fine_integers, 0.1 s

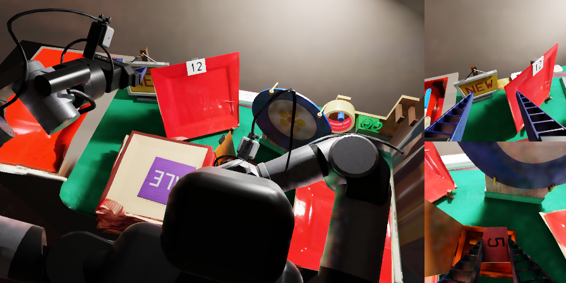R 374 -43 68, 75 -20 -63, -22 -97 5, 39. L 468 300 290, 89 -16 -43, -17 -98 0, 69. Camera -76 -40 843, 55 13 -83, 24 -97 0
37358,-4257,6752,27018,-2677,12708,3859,46784,29956,28995,25665,-2262,16276,6890

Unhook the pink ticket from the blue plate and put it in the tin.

36903,-3978,6602,27057,-3443,12516,59,46777,29937,28974,25665,-2278,16270,6984
